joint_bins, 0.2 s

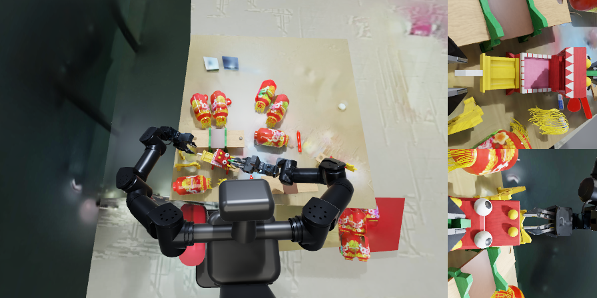R joints -51 -46 112 -94 -48 -25 -2, 354 -6 148, 34 89 -31, 93 -36 0, 10. L joints -42 45 -58 -66 5 -14 -78, 441 230 141, -21 -54 -82, -93 36 0, 29. Camera 32 51 1326, 32 0 -95, -3 -100 -1

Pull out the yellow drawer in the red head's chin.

136 132 126 141 131 112 130 0 128 128 128 128 128 128 128 70
